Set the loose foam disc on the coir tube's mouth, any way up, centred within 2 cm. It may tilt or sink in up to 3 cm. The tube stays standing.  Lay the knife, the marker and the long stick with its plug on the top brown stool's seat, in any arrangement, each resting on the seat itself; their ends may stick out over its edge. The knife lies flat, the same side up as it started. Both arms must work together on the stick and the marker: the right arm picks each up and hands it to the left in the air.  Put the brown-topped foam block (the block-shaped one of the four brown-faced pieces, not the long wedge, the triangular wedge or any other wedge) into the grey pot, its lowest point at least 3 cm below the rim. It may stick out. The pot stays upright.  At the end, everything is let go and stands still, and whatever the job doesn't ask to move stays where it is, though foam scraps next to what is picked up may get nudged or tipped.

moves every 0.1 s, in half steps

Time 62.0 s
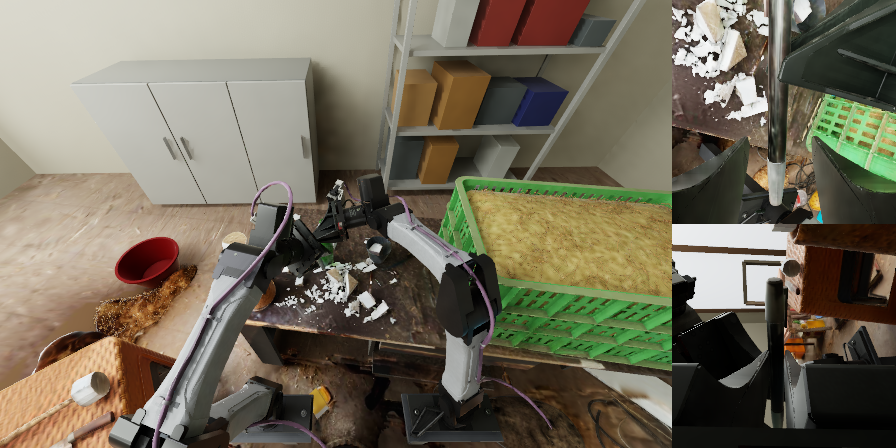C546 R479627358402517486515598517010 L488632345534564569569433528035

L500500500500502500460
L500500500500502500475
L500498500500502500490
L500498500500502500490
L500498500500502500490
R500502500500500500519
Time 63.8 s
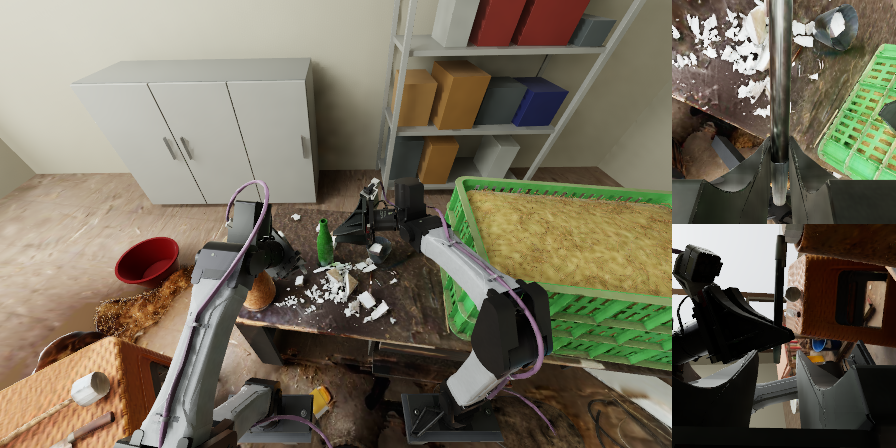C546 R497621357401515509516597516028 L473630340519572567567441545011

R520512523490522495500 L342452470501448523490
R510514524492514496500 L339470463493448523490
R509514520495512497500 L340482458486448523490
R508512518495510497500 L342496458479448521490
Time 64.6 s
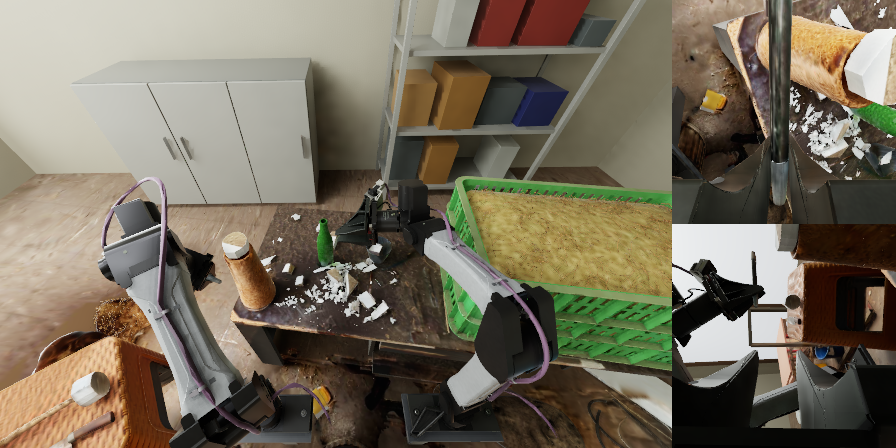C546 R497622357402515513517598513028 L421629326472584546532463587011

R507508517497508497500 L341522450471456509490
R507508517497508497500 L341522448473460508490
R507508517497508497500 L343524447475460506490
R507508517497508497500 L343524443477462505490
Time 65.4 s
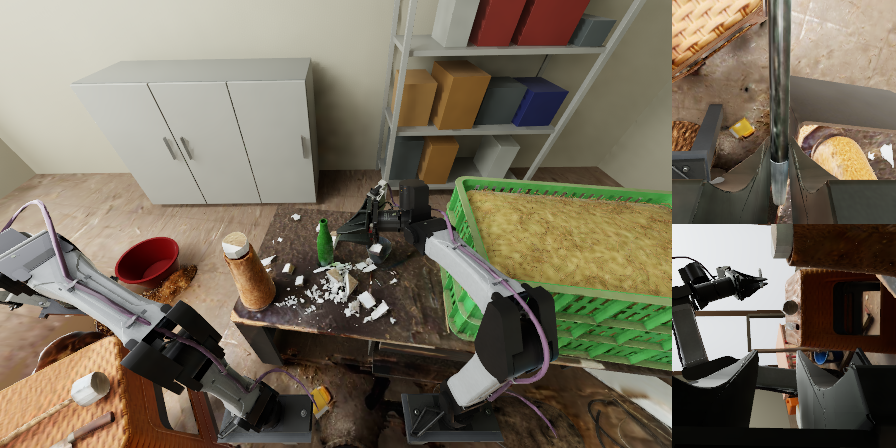C546 R498623359403517516519598512028 L371639309460591512491484598011

R501502504 L365552413482466502490
R501502504 L375562403481466500490
R501502504 L382568399480468498490
R501502504 L399574400482470495490
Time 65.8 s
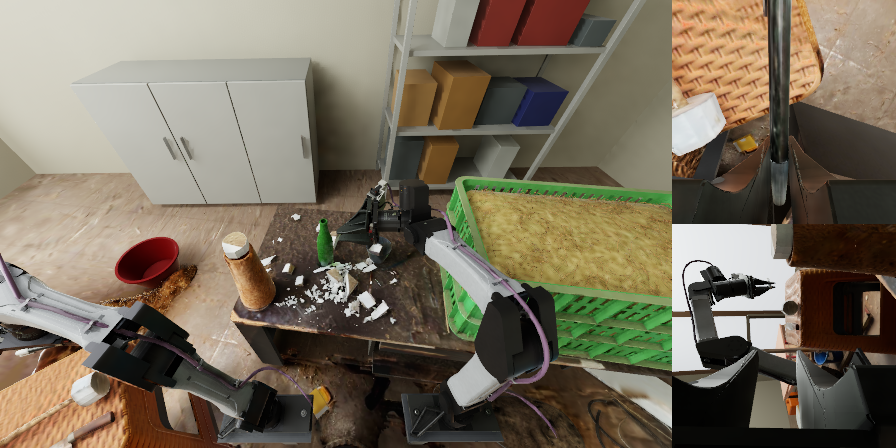C546 R498623359403517516519598512028 L351650295462593498474491596011

R501502504 L411580404484474495490
R501502504 L437578428487480492490
L458574448491486490490
L476562470494492494490
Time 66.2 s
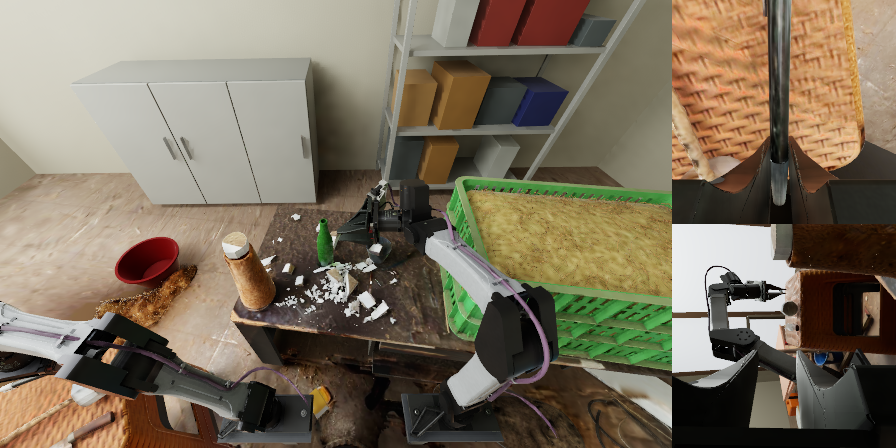C546 R499623359403517516519598511028 L342662285467594491465497594011

L486552481496494495490
L499548484496496493490
L501544485496496493490
L501534485496496495520
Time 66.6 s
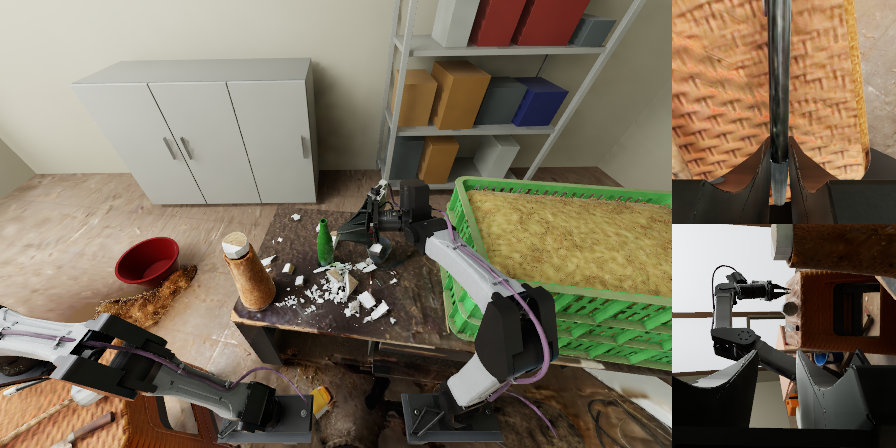C546 R499623359403517516519598512028 L341667285468594491465497594012

L503524484496496495520
L503518484497496497517
L502516487497496497500
L504514486497496497500
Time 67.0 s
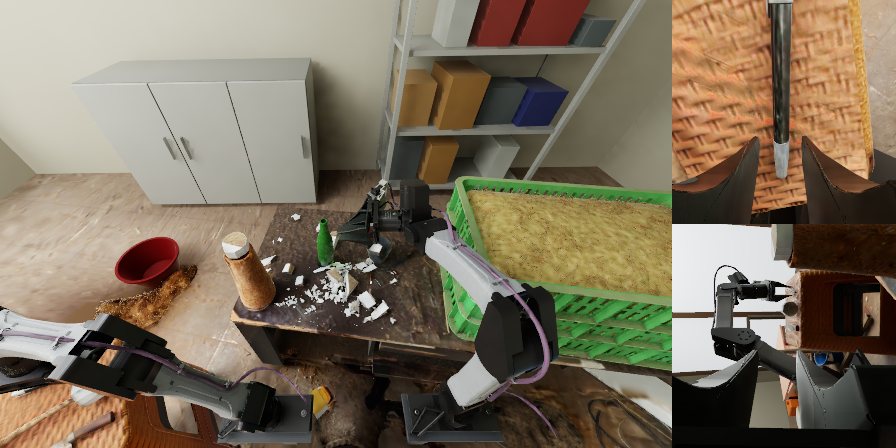C546 R499623359403517516519598512028 L341668285468594491465497594030

L502512487497496497500
L502512487497496497500
L502496487496496499500
L502480487496496499500
L500452487494496506500
L488428489491496518500
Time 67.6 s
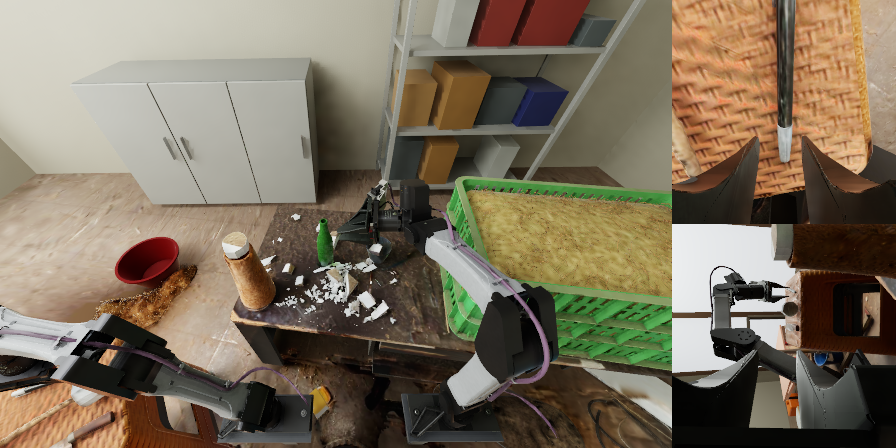C546 R499623359403517516519598512028 L342664284468594490465498594030

L489420487487496525500
L491412486482496531500
L496414489484496535500
L498412492484496536500
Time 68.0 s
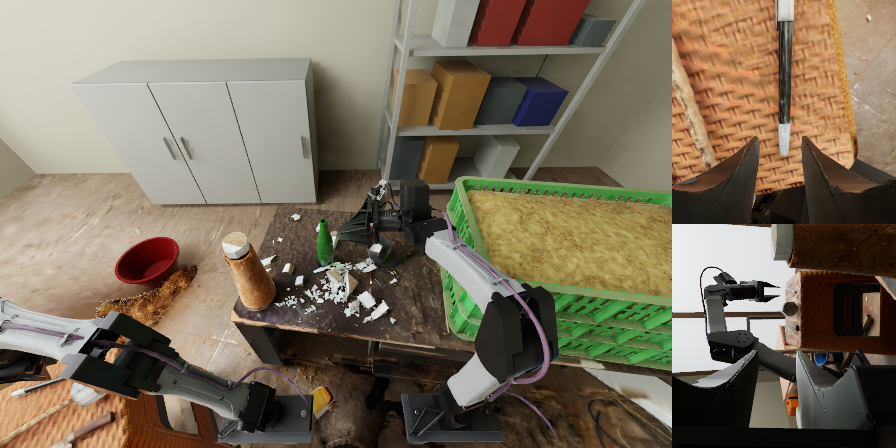C546 R499623359403517516519598512028 L339654284456588486465497594030

L510440491486496523500
L511470488488496510500
L507494489490496503500
L506500492494496500500
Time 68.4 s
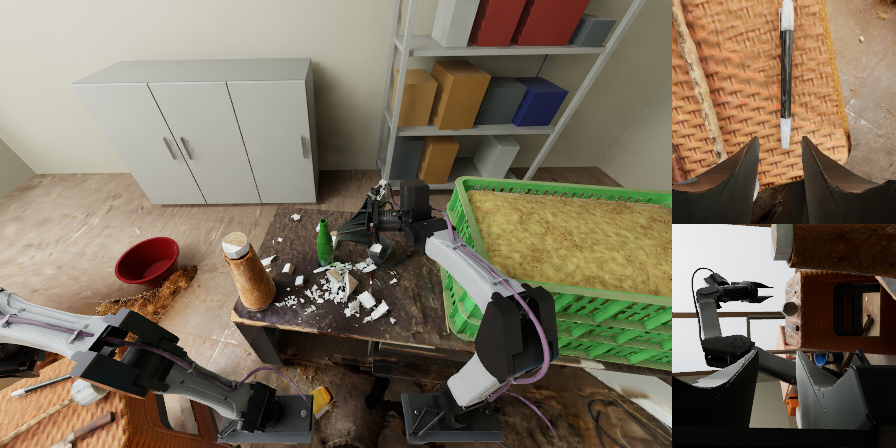C546 R499623359403517516519598512028 L339649283450585483464498593030

L506498492494496502500
L505496494494496502500
L505496494494496502500
L505496494494496502500
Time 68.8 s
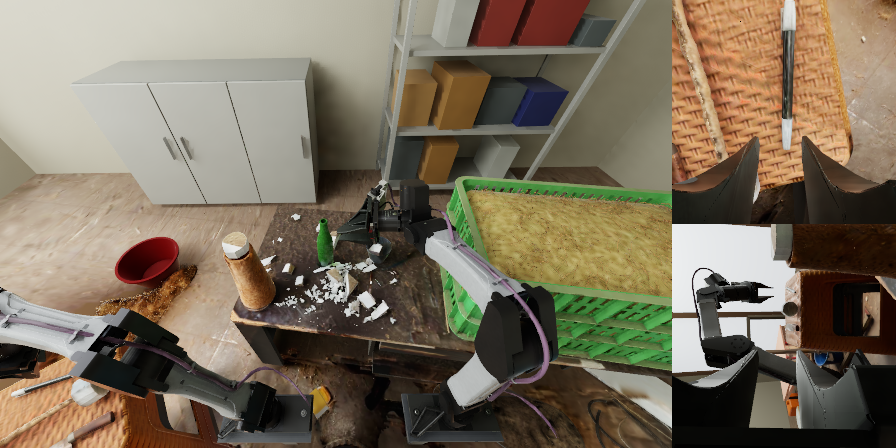C546 R499623359403517516519598511028 L339649283450585482464498593030

L505494494
L505494496
L505496496
L505496496
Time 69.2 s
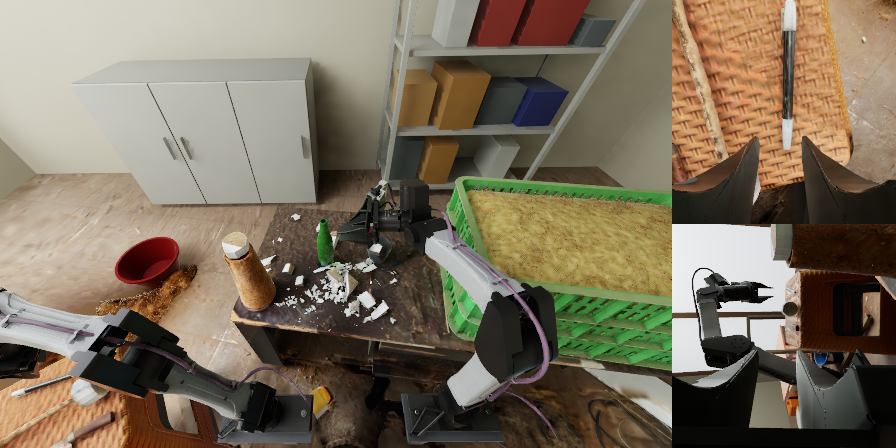C546 R499623359403517516519598511028 L339649283450585482464498593030

L505496496
L505496494
L505496496
L505496496
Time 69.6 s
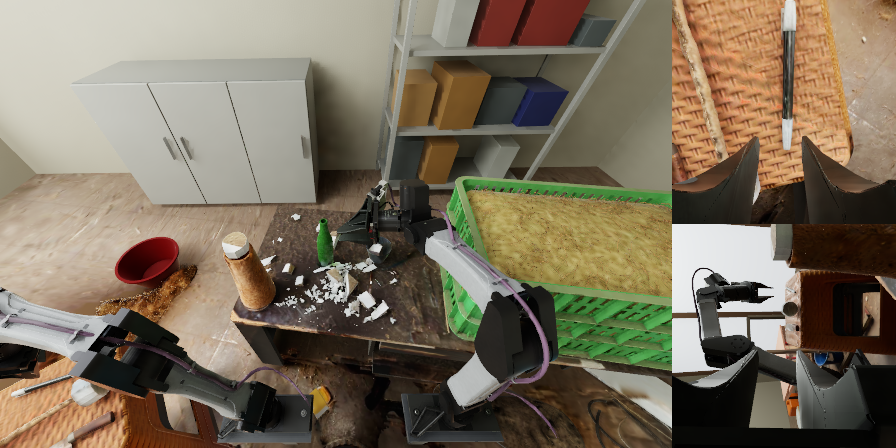C546 R499623359403517516519598511028 L339649283450585482464499593030

L505496494
L505496494
L505496496
L505496496
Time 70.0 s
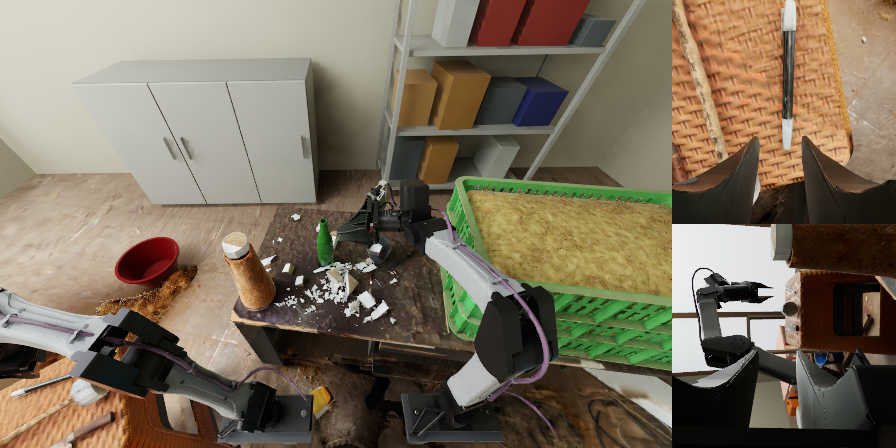C546 R499623359403517516519598511028 L339649283450585482464499593030

L505496494
L505496494
L505496496
L505496496
L505496494
L505496494
L505496496
L505496496
L505496494
L505496494
L505496494
L505496496
L505496496
L505496494
L505496494
done
